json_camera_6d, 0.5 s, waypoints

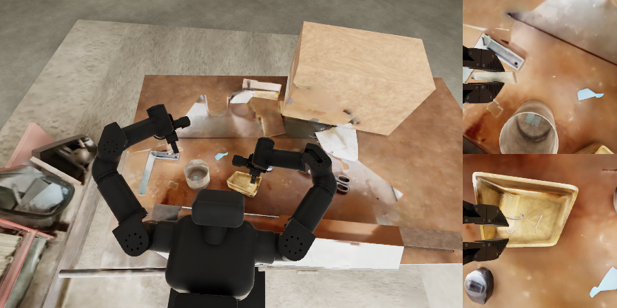R 125 140 1366, -2 47 88, 27 -85 46, 23. L -303 -22 1312, -3 51 86, 43 79 -45, 20. Camera 1297, 2 -51 -86
{"right": {"position": [0.125, 0.140, 1.366], "rotation": [-0.961, -0.249, 0.116, 0.274, -0.847, 0.455], "gripper": 0.023}, "left": {"position": [-0.303, -0.022, 1.312], "rotation": [0.903, -0.356, 0.239, 0.428, 0.786, -0.447], "gripper": 0.020}}

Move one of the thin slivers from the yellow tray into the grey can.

{"right": {"position": [0.116, 0.160, 1.396], "rotation": [-0.960, -0.254, 0.117, 0.279, -0.849, 0.449], "gripper": 0.022}, "left": {"position": [-0.303, -0.022, 1.312], "rotation": [0.904, -0.356, 0.237, 0.427, 0.787, -0.446], "gripper": 0.000}}
